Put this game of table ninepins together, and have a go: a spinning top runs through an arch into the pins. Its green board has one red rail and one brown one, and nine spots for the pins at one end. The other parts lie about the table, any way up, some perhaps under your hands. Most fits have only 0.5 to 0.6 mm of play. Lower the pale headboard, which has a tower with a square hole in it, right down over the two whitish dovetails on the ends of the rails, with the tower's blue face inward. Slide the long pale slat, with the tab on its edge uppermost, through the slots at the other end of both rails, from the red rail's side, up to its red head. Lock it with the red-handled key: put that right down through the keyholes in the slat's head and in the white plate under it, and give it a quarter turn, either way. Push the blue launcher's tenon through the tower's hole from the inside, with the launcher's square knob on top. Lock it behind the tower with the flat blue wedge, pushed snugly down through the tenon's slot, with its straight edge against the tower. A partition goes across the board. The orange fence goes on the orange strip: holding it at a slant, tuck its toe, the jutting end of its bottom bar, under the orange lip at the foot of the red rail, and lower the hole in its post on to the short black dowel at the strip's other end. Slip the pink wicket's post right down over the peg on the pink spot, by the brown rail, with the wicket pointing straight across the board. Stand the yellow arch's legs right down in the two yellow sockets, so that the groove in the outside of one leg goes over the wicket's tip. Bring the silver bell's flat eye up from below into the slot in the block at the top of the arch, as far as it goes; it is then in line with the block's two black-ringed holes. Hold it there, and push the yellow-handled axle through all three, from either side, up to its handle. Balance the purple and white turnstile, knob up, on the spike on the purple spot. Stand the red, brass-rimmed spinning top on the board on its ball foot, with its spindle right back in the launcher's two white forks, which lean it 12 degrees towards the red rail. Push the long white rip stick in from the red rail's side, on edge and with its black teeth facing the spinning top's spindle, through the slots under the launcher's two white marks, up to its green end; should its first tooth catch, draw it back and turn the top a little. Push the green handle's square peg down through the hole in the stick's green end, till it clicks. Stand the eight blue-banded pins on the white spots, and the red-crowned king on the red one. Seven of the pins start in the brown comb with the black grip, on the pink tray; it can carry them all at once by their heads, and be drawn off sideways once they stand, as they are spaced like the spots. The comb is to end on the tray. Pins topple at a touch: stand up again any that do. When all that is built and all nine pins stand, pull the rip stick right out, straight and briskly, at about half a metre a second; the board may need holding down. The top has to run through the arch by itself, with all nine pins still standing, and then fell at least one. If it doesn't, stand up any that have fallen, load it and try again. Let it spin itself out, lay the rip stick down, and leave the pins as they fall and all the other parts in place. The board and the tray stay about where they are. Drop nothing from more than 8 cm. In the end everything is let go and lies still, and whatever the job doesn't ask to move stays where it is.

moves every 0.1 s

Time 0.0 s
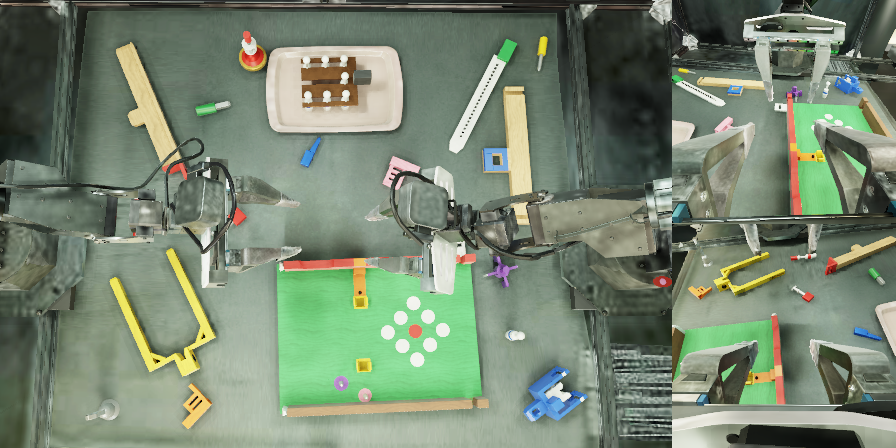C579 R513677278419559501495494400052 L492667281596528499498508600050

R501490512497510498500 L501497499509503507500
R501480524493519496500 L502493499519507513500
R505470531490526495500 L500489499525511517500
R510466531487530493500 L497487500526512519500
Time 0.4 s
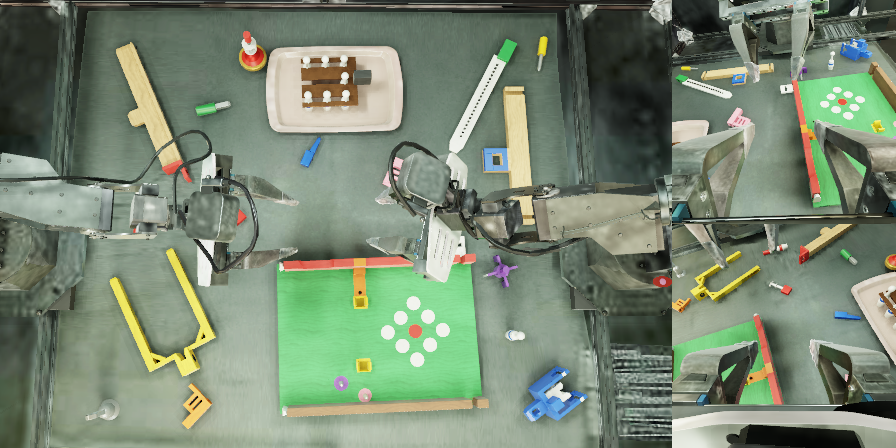C579 R516673285426566514471487405052 L491667282589546499508487599050

R518467527485532492500 L490486501526514520500
R523467521484533492500 L485483501526516521500
R530466514482532491500 L477480498523519521500
R534466508482531490500 L472478498521520521500
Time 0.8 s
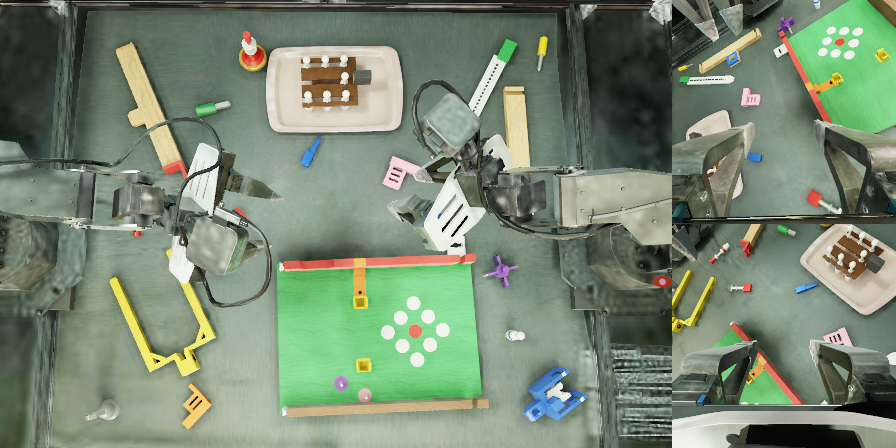C579 R525665292445580525433477429052 L484664282572569501535463586050

R540464500481530489500 L466474497519521521500
R545463495480529489500 L462472497517522522500
R549461489481526488500 L455468497516524522500
R551462485482524488500 L451466498514525521500
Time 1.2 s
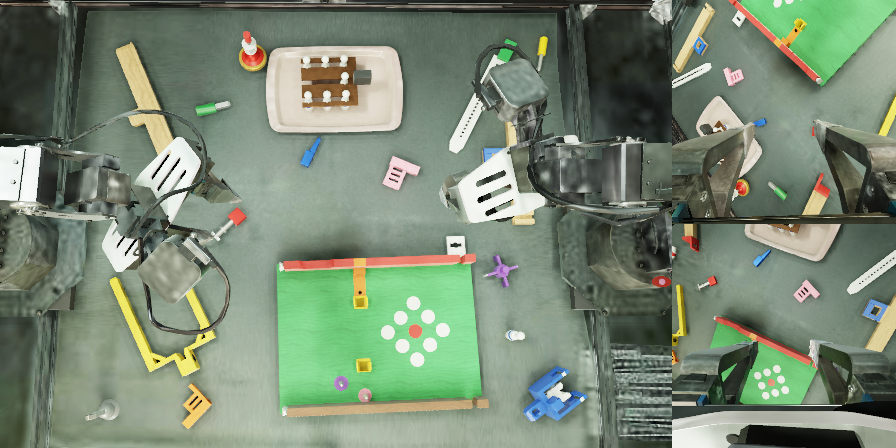C579 R542654289469593520410478462052 L469657282549587501568461562050

R552462481483521487500 L448465497511525520500
R552463481485519487500 L447465497509524520500
R551464480487516487500 L445465498507524519500
R550465481488514488500 L445466497506524518500
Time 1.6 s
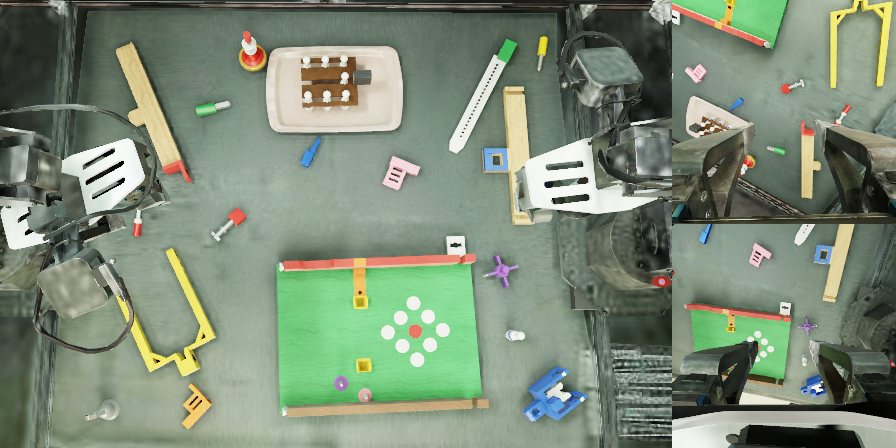C579 R561642282489599508401490487052 L449646281525597500591476533050

R544470483490512488500 L446467497504523516500
R539475486492510488500 L447468497503522516500
R523484492496506492500 L454473498501519515500
R510491497498502497500 L459478498501517514500
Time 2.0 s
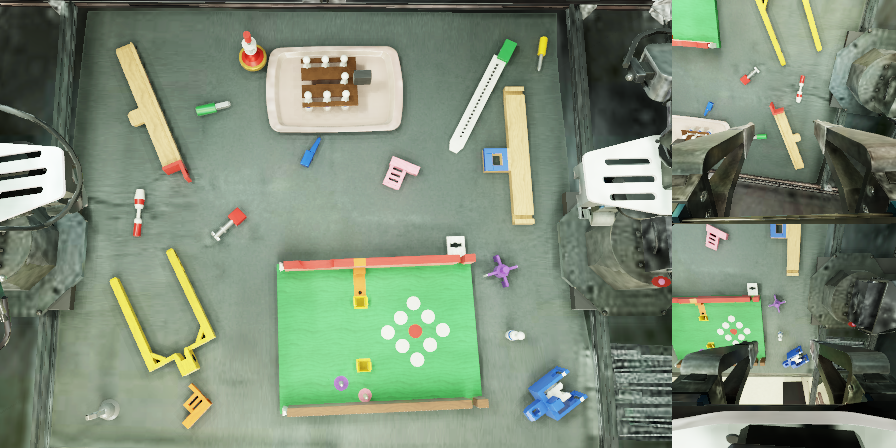C579 R572635278502600500400502497052 L430637280506600500600495508050

R501495500 L476486498500511509500
R499496501 L490492498500505504500
R499496501 L499496498
R499496501 L501497498
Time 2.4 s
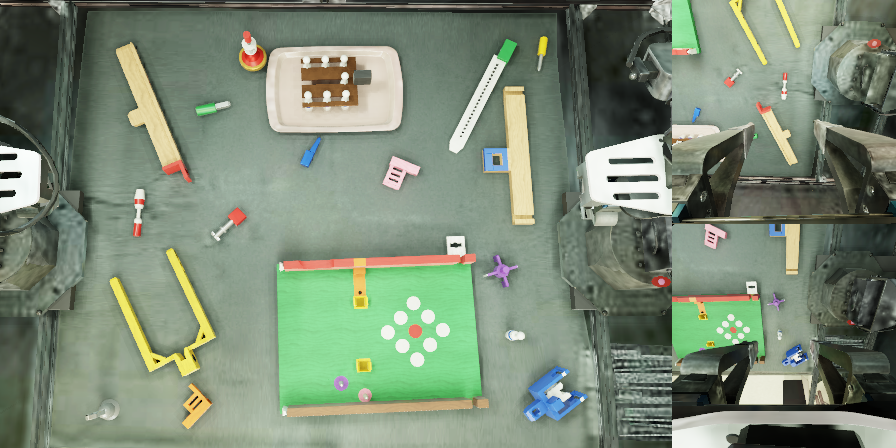C579 R573635278502600499400502497052 L426635280500600500600500503050

R499497501 L502497498
L501498498
L501498498
hold
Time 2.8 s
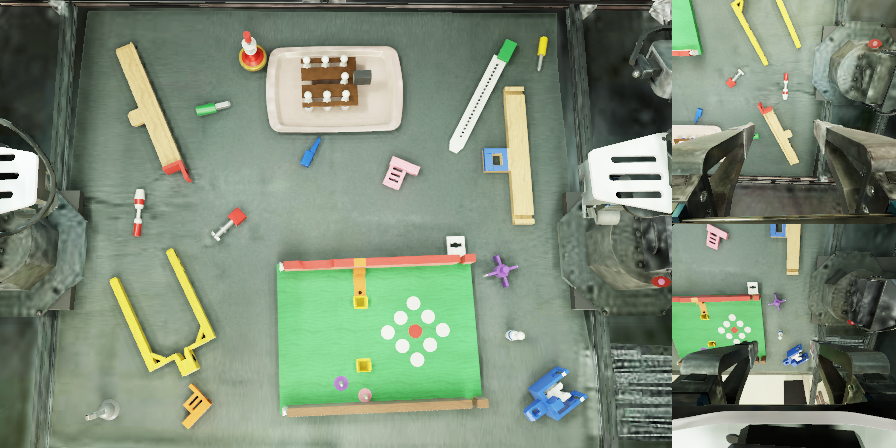C579 R573634278501600499400501497052 L426635279501600499600499502050

hold
hold
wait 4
R493512504501495496500
R485525509501490493500
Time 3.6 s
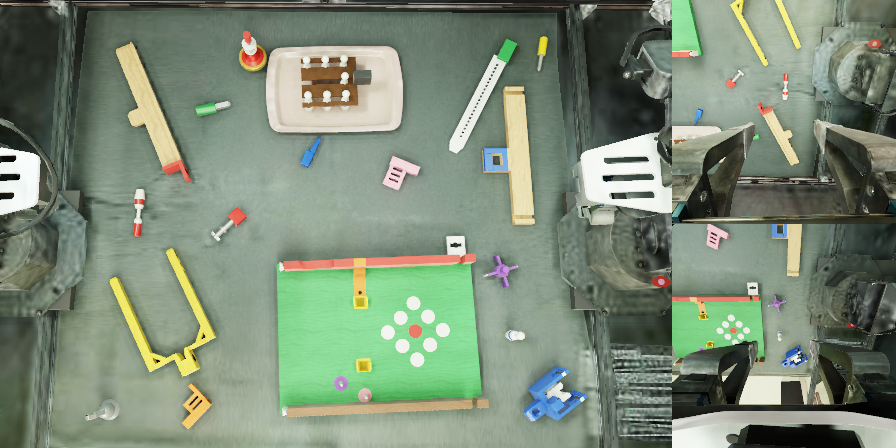C579 R571636279503600500400503493052 L426635279500600499600500502050

R477537516501483491500
R474544521500478491500
R475548525499475491500
R478550527499474491500
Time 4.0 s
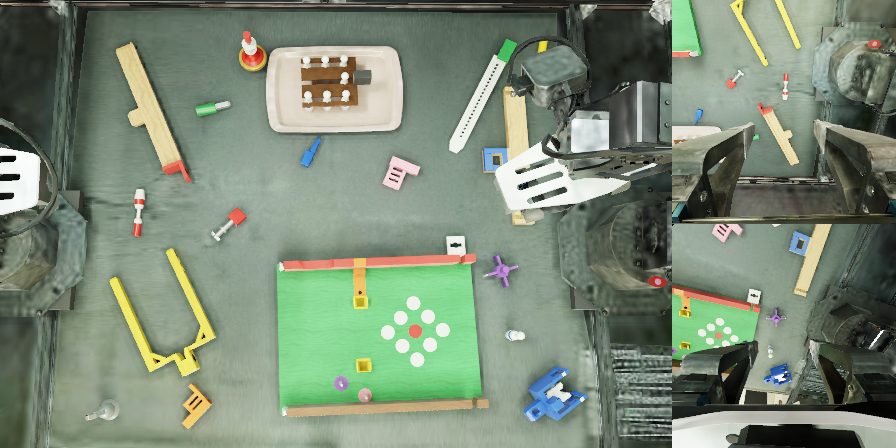C579 R561650286513599502407513465052 L426635279500600499600500502050

R483551527498473491500
R487552527496472491500
R493552527495472491500
R497553528494472491500
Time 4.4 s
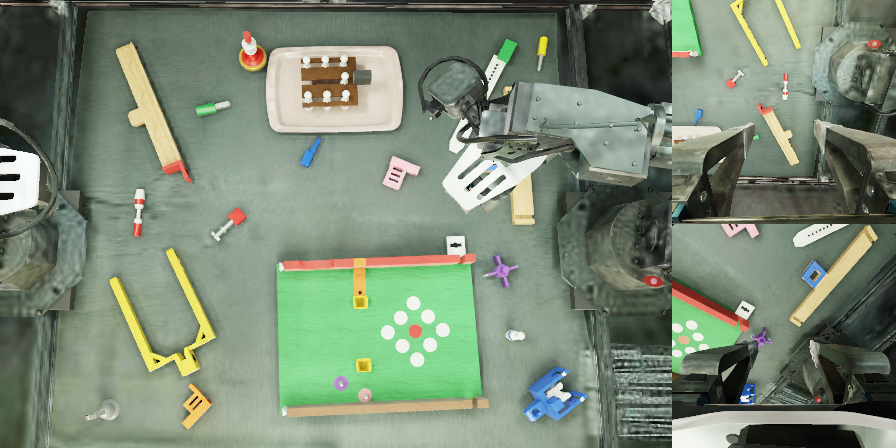C579 R555668296523597503428519433052 L426635279500600499600500502050

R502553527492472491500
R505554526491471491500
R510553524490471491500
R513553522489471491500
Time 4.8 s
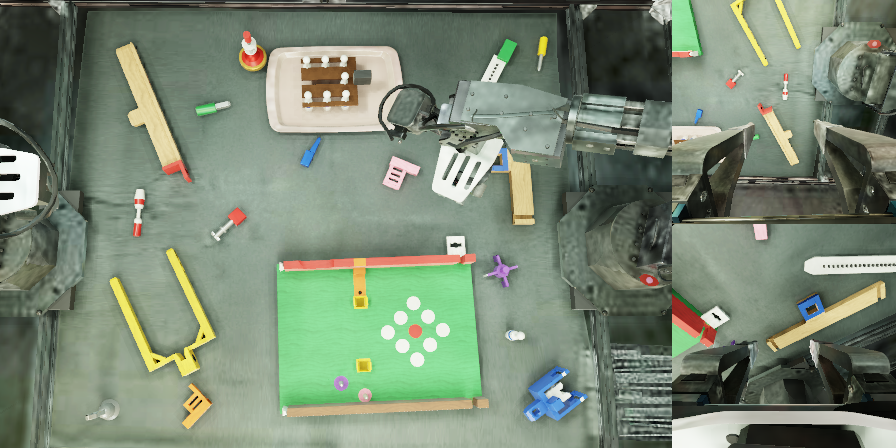C579 R555687306533594502461516409052 L426635279500600499600500502050

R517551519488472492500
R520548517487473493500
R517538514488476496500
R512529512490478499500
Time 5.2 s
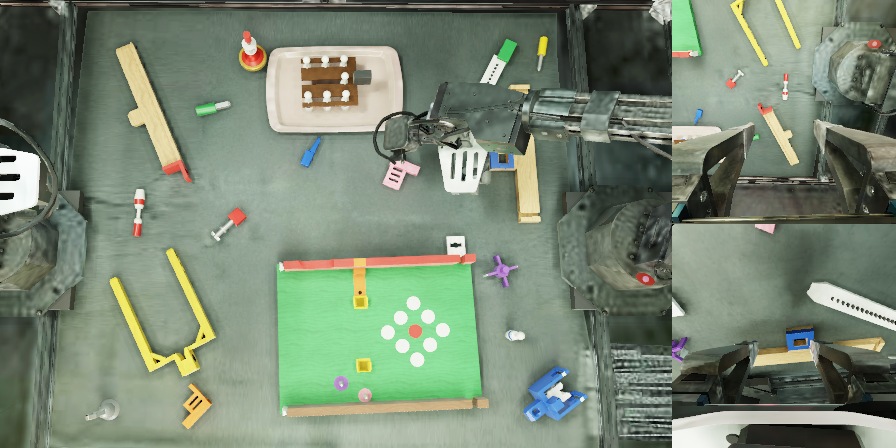C579 R560703314539592500494503400052 L426635279500600499600500502050

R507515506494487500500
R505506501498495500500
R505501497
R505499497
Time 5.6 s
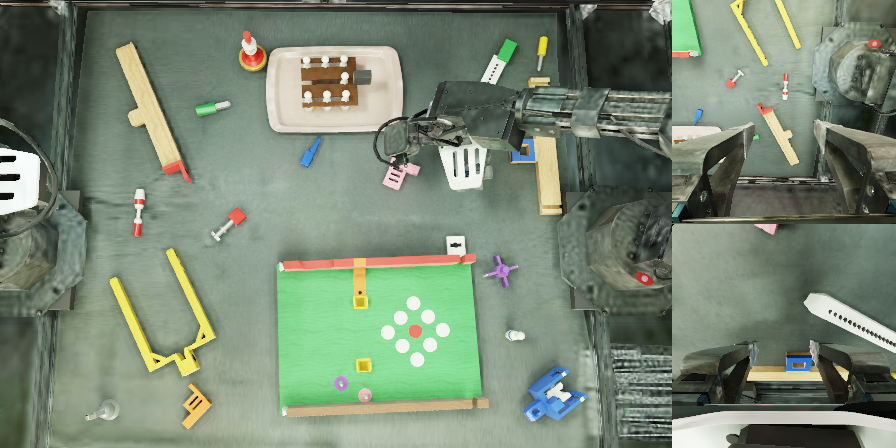C579 R560706315539592501502500400052 L426635279500600499600500502050

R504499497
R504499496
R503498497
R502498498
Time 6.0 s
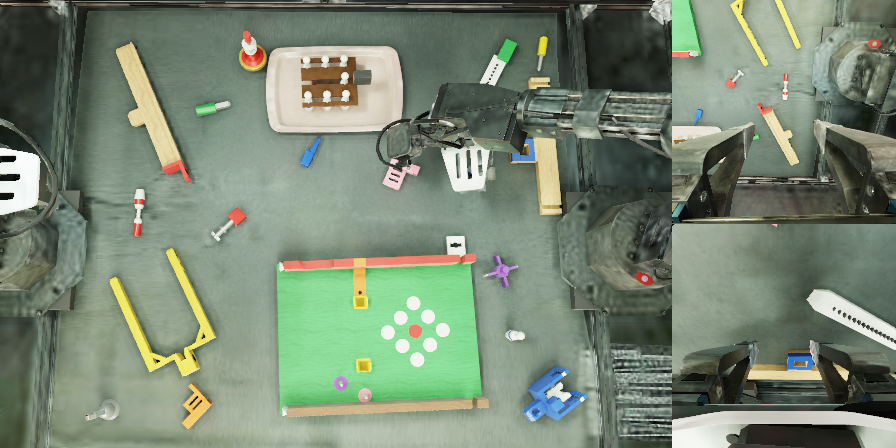C579 R561706315540592500502499400052 L426635279500600499600500502050

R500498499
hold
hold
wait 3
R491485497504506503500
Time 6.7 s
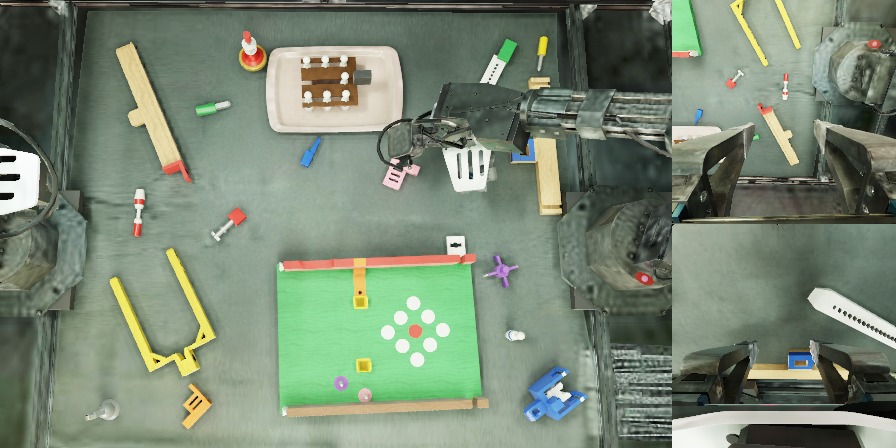C579 R561705314539592500501500400052 L426635279500600499600500502050

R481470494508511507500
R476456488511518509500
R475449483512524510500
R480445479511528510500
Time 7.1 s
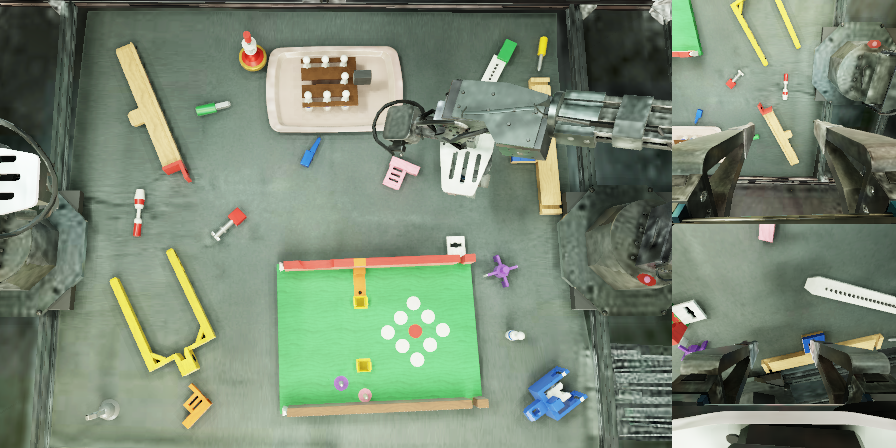C579 R556691309531595504475512404052 L426635279500600499600500502050

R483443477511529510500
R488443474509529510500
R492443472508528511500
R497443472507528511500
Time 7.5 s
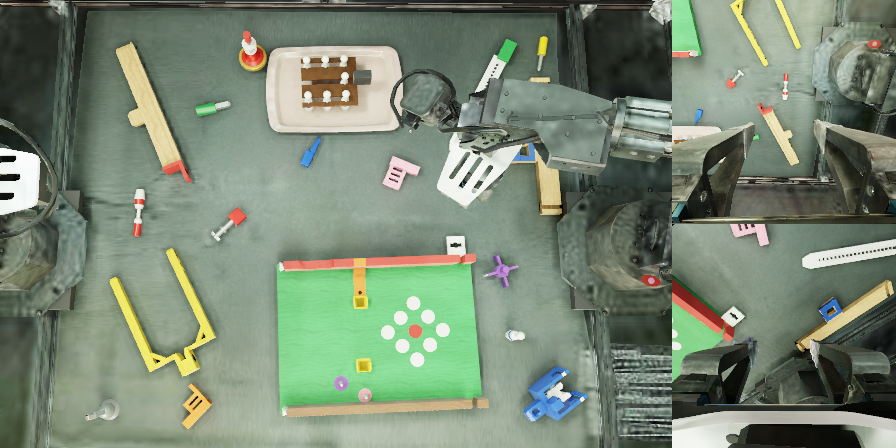C579 R554672300522597505440517422052 L426635279500600499600500502050

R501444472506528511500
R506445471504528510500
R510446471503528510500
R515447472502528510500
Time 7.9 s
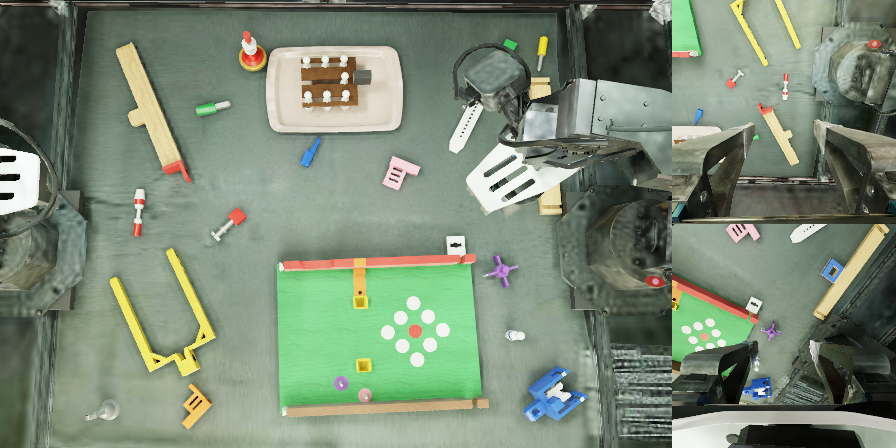C579 R558654290512599504414512450052 L426635279500600499600500502050

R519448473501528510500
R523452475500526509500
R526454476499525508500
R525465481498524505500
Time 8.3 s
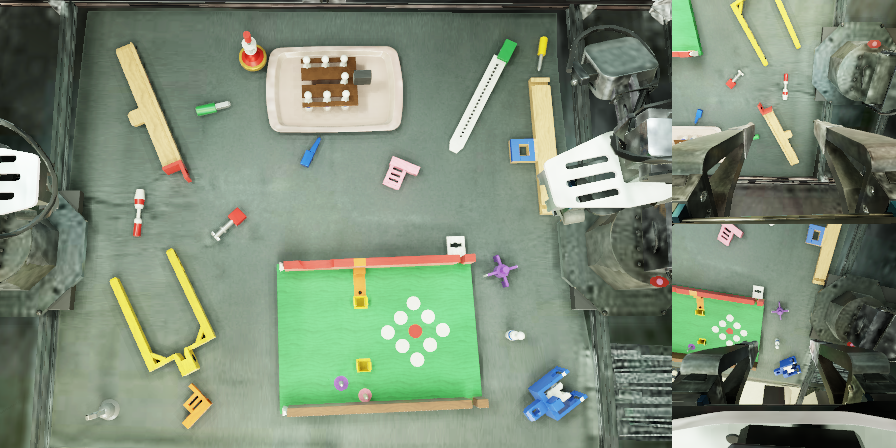C579 R568638281503600501402503483052 L426635279500600499600500502050

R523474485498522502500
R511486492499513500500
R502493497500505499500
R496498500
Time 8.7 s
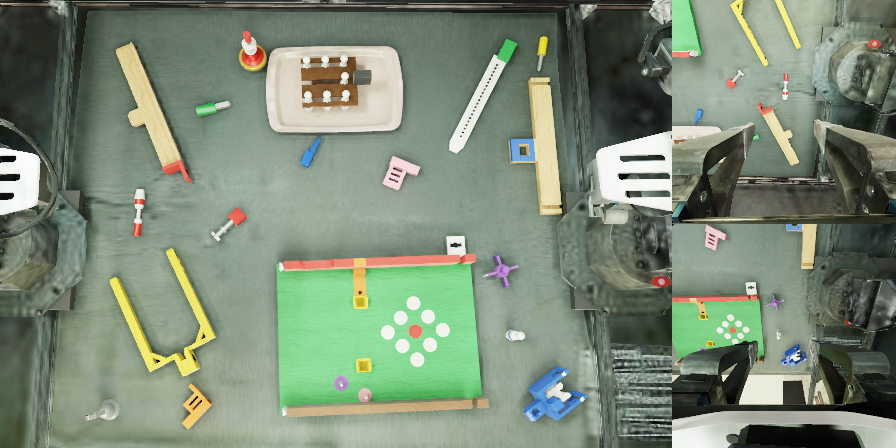C579 R574633278502600500400502497052 L426635279500600499600500502050

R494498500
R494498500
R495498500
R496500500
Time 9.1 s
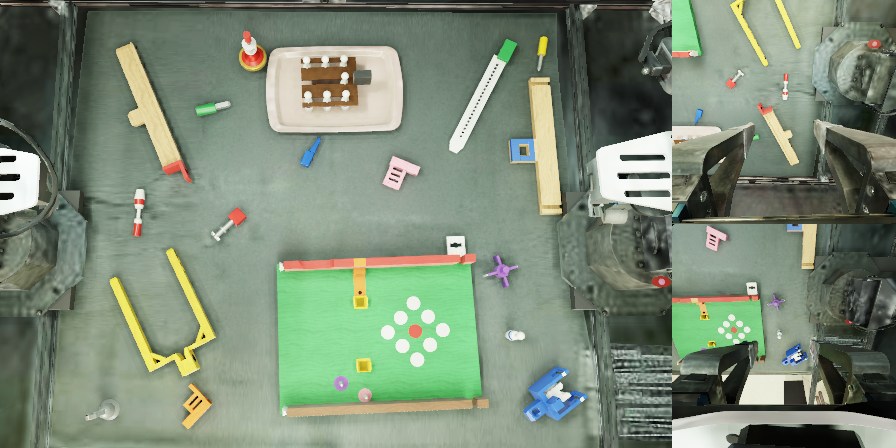C579 R573632278502600500400502498052 L426635279500600499600500502050

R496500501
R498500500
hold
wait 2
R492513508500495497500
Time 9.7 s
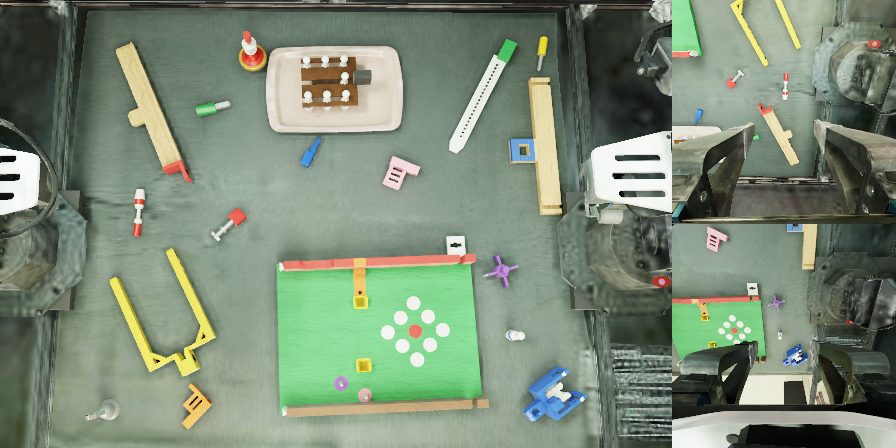C579 R572633278502600500400502497052 L426635279500600499600500502050

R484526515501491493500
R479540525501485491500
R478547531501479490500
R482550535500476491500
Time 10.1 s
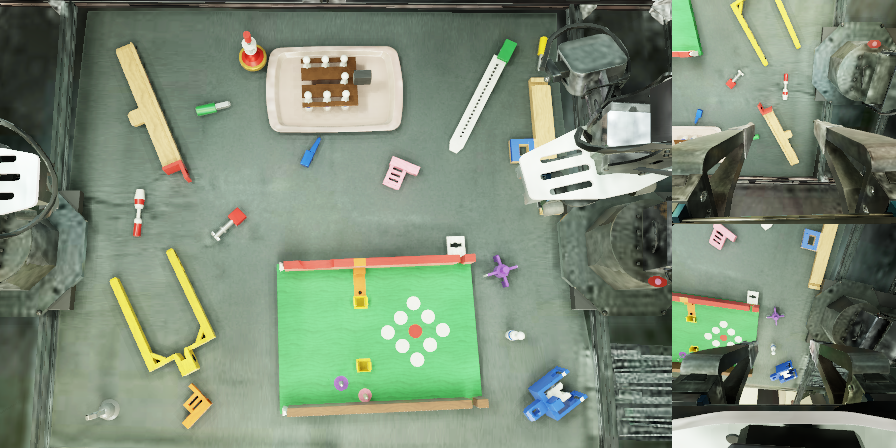C579 R564645286511599503404511474052 L426635279500600499600500502050

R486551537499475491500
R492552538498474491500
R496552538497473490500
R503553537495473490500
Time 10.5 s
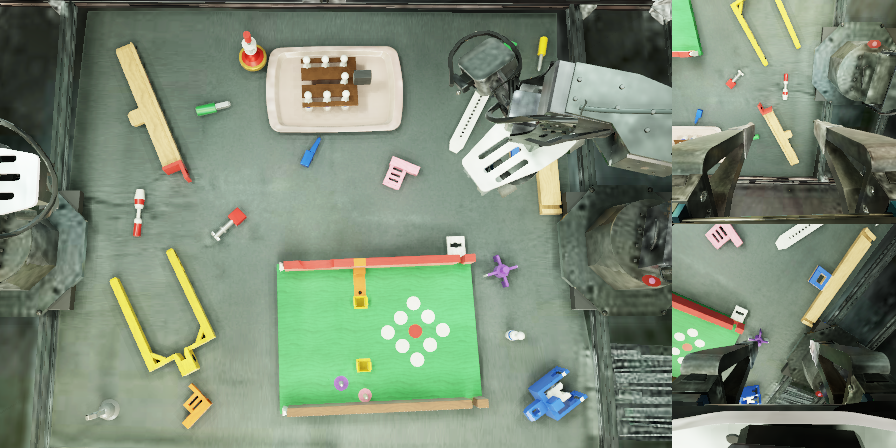C579 R559663299520598505421519442052 L426635279500600499600500502050

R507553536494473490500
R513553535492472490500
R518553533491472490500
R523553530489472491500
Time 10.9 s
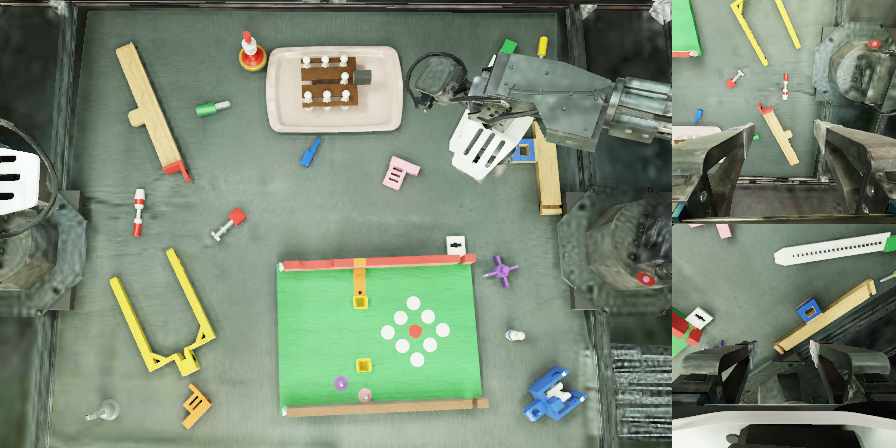C579 R562682312530595504451520415052 L426635279500600499600500502050

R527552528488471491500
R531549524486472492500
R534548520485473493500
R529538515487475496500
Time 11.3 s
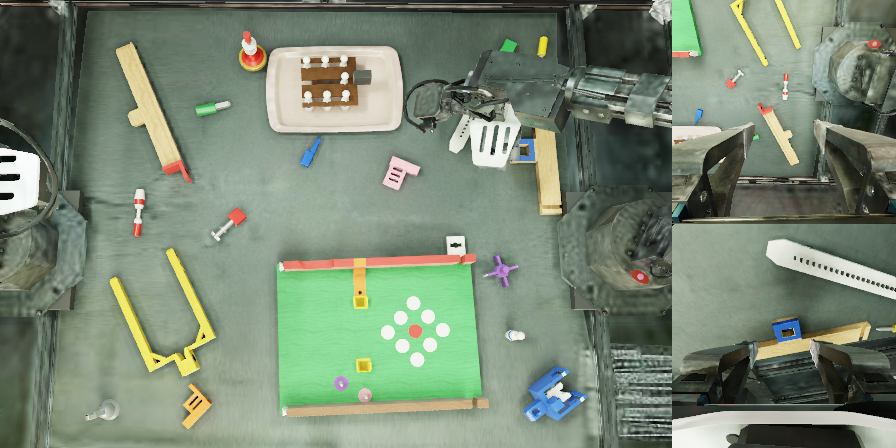C579 R569697321537593501482509402052 L426635279500600499600500502050

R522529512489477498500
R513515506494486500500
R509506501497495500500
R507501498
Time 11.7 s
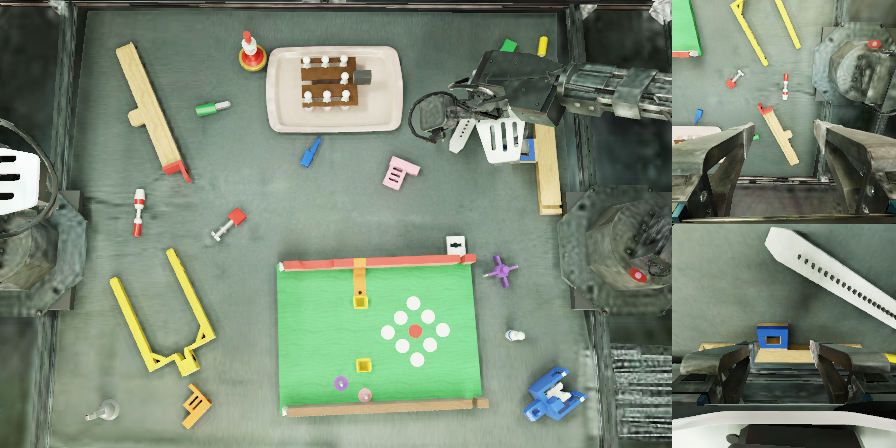C579 R573704325538592501503500400052 L426635279500600499600500502050

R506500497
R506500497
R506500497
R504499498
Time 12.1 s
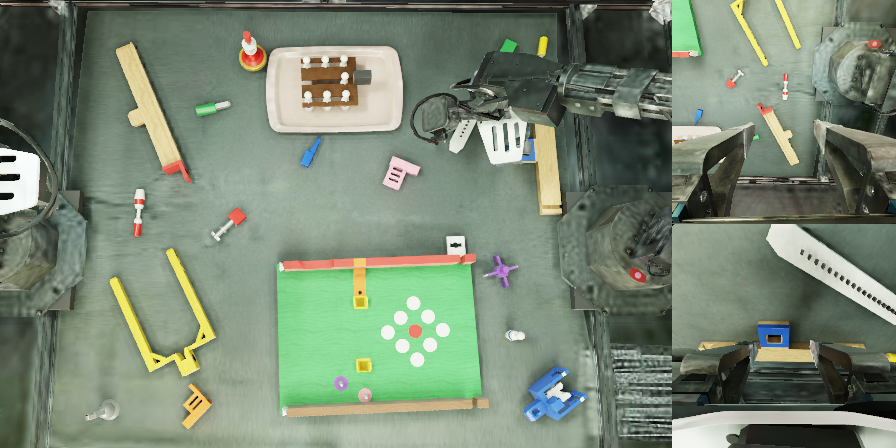C579 R574705324539592500503499400052 L426635279500600499600500502050

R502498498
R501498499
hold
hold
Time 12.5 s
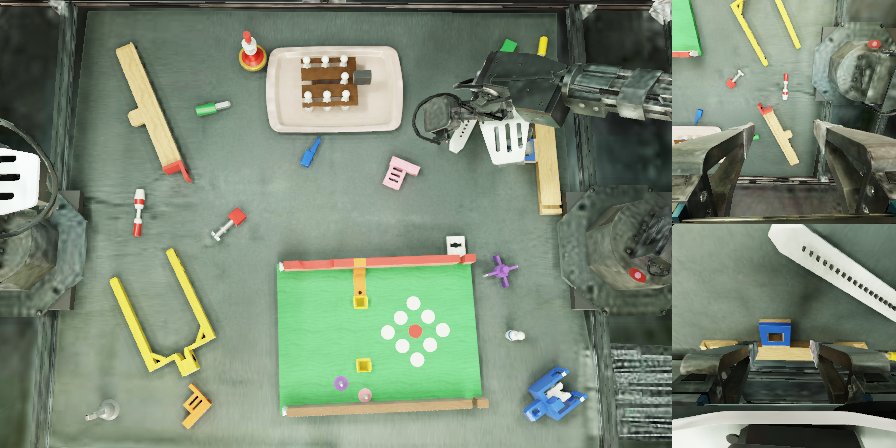C579 R575704324539592500503499400052 L426635279500600499600500502050

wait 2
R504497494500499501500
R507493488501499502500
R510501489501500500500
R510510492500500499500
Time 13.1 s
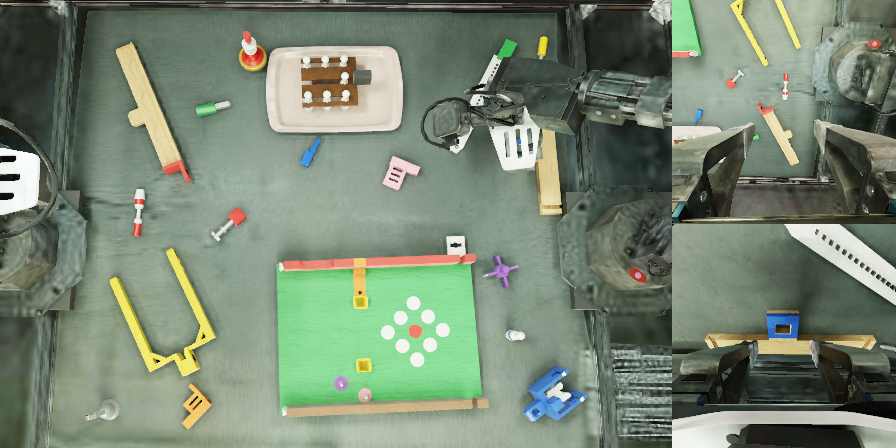C579 R578704321538593501503500400052 L426635279500600499600500502050

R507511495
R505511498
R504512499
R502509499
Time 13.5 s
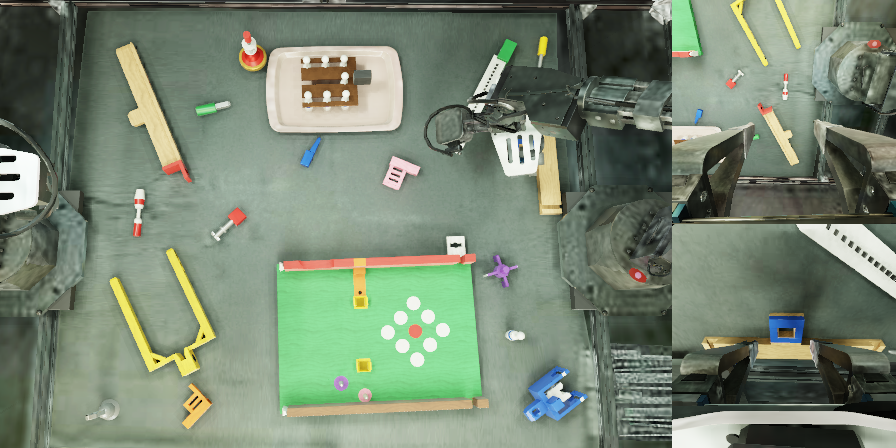C579 R579707320537593501504500400052 L426635279500600499600500502050

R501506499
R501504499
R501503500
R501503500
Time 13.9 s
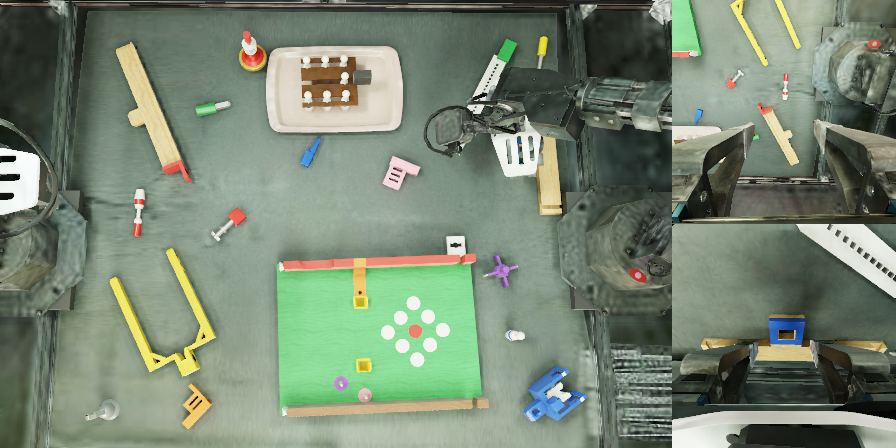C579 R579707320538593501504500400052 L426635279500600499600500502050

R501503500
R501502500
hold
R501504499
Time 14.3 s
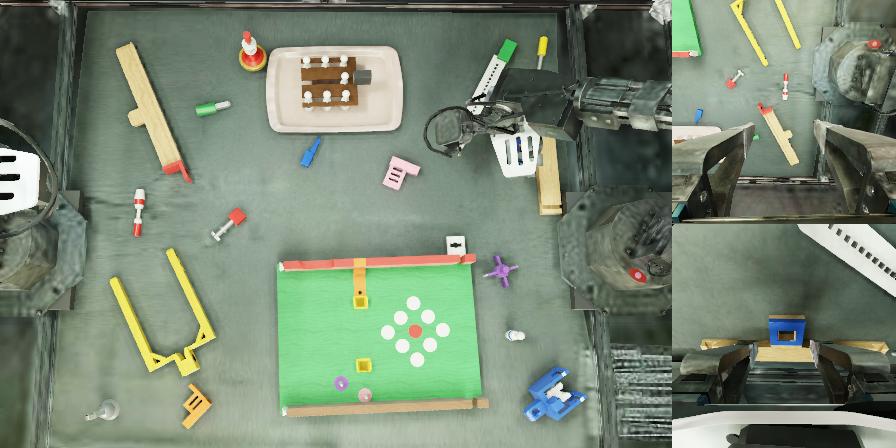C579 R579708320538592501503499400052 L426635279500600499600500502050

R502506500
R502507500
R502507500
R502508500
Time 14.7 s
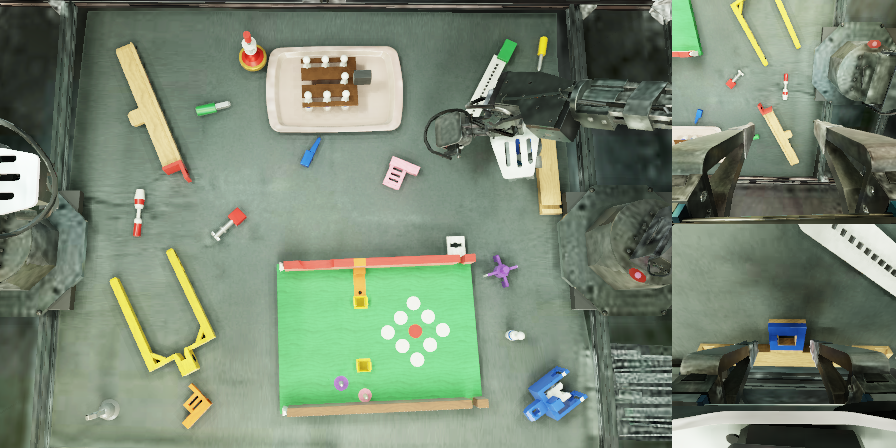C579 R580710320538592501503499400052 L426635279500600499600500502050

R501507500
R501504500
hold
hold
